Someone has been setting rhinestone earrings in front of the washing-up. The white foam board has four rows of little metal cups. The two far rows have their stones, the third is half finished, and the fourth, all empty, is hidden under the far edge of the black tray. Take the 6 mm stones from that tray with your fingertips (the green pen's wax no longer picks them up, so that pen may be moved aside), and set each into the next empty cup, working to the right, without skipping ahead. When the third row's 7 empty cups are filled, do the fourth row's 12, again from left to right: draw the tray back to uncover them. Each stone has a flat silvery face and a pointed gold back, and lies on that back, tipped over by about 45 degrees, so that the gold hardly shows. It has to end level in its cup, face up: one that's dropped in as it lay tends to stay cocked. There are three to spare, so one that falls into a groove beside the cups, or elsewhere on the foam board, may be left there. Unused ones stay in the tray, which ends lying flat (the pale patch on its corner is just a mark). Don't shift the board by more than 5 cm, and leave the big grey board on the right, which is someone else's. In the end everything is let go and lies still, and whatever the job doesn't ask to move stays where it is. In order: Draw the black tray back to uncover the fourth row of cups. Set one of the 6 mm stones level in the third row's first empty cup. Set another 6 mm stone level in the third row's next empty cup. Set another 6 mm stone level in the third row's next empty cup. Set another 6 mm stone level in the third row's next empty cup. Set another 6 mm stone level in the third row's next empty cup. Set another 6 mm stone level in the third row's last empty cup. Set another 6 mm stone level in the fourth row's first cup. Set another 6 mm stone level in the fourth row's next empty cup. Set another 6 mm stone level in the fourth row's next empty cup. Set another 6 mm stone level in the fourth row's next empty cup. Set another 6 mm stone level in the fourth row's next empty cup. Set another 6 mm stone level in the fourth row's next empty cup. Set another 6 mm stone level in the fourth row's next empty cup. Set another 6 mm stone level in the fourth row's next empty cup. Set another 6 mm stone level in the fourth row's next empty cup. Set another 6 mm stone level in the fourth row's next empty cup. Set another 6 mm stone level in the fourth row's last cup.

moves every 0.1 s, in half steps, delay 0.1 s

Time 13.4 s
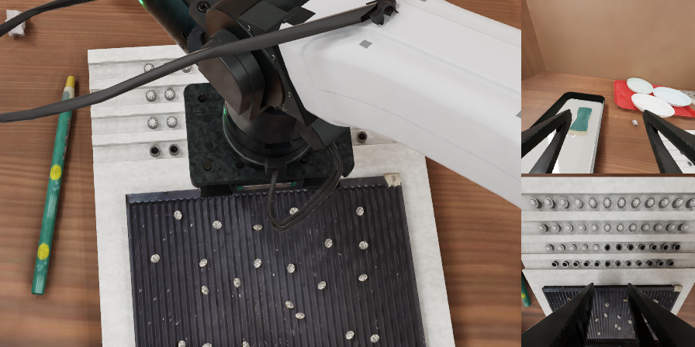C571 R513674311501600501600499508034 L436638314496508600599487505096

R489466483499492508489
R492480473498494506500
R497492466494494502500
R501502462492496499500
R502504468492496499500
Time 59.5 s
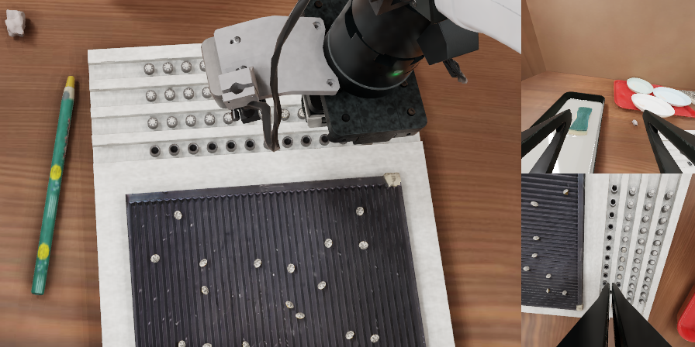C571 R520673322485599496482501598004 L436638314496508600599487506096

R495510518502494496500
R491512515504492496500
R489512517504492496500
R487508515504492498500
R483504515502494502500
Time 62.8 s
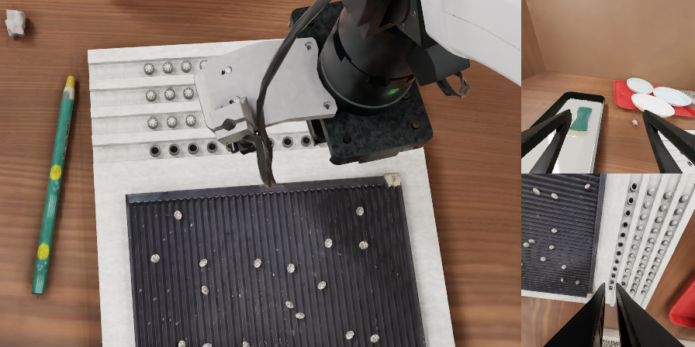C571 R522670317495600499476499597014 L436638314496508600599487506096

R530502448501506488500
R527498456503506490500
R525498462503506492500
R522498468503506492500
R522502470503506492500
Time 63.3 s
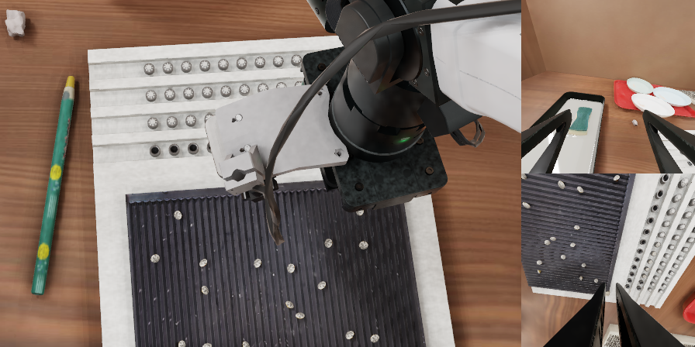C571 R524670310499600499476501597014 L436638314496508600599487506096

R520506471503506490500
R520510473503504490500
R518510477503504490500
R517504483503506492500
R515500487502506494500
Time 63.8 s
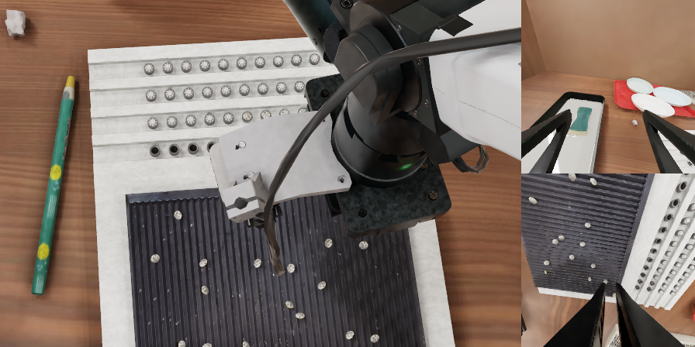C571 R526672306502600499476502597014 L436638314496508600599487506096

R515500489504504496500
R515500489504504496500
R515498489502504496500
R515498489502504496500
R511498491
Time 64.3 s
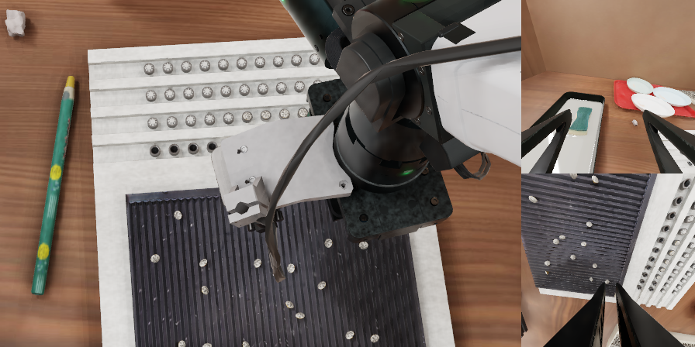C571 R526672306502600499477501597014 L436638314496508600599487506096

R509500493
R504500496
hold
hold
hold
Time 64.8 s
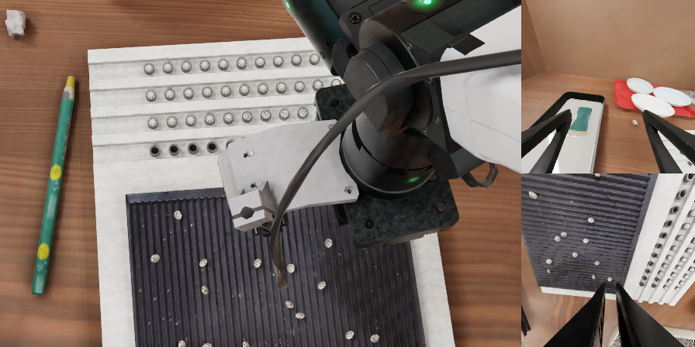C571 R527672305503600500479501598014 L436638314496508600599487506096

R500508498
R500516500
R500520500
R498520502
R500522500
R500524500
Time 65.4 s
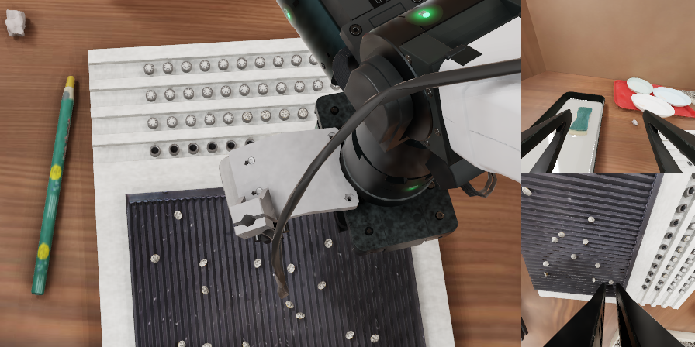C571 R527674305503600501479500598014 L436638314496508600599487506096

R500522500
R502520498
R502518498
R502516498
R500514500
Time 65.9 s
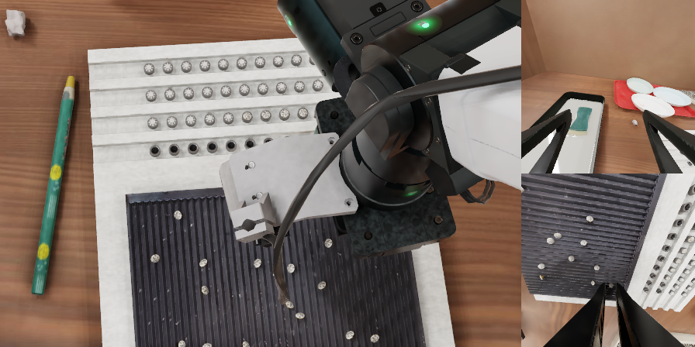C571 R528675305502600502479499598014 L436638314496508600599487506096

R500514500
R500510500
R500504502
hold
hold
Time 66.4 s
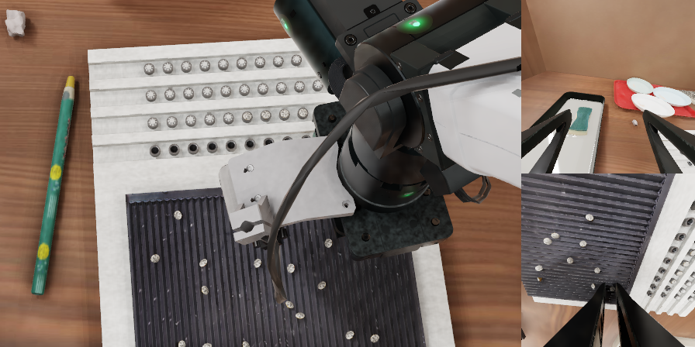C571 R528677304503600500479501598014 L436638314496508600599487506096

hold
R500500502500500500491
R500500502500500498491
hold
hold
hold
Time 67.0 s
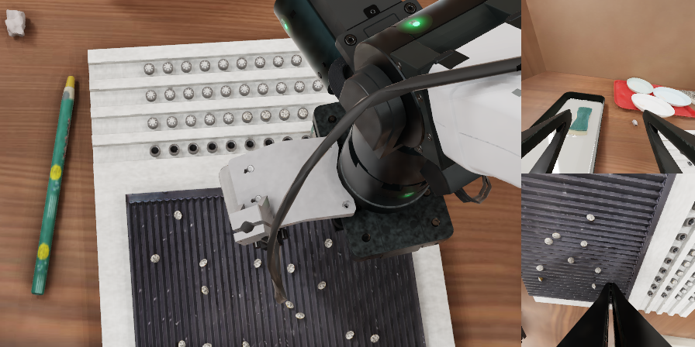C571 R528677304503600499479501598004 L436638314496508600599487506096

R498500504
R498492504499500508500
R498482504497502516500
R495468514496502528500
R494456524493504540500
R486450549494502548500
R475448566496500552500
R470462574496496554500
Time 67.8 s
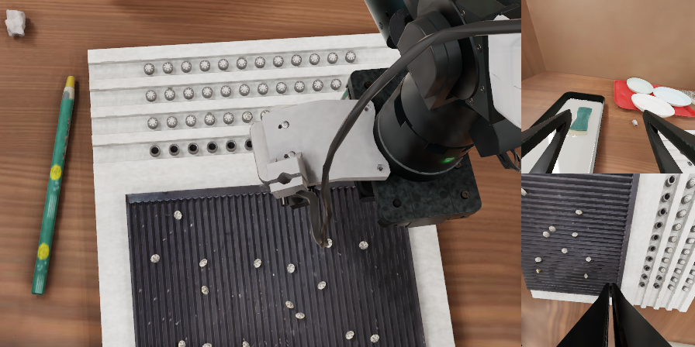C571 R529673310488599496484502599004 L436638314496508600599487506096

R473480564494496550500
R475484544495494542500
R475488536499494538500
R477490534501496534500
R481494535500498532500
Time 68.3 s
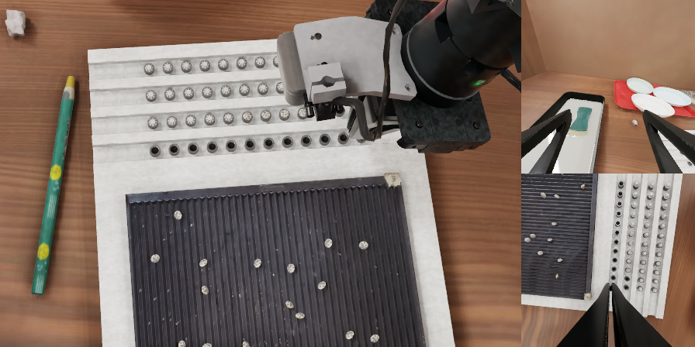C571 R527673319466594491485504599004 L436638314496508600599487506096

R483494533502498528500
R484490529504500526500
R486486523504500520500
R487488519502500520500
R489492517502500522500
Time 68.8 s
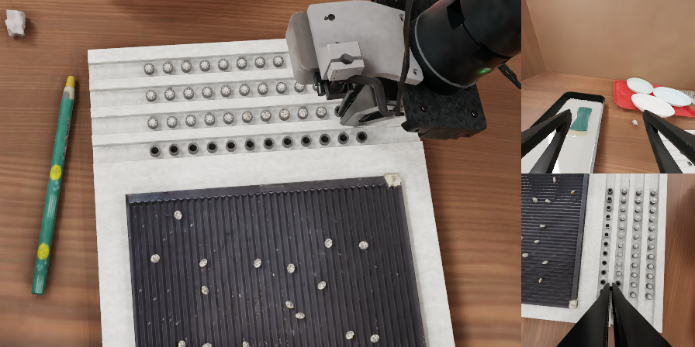C571 R526676323456589489485505599004 L436638314496508600599487506096

R491496515502500524500
R491494513502500522500
R493494510503500516500
R494494506503500512500
R496494504501500508500
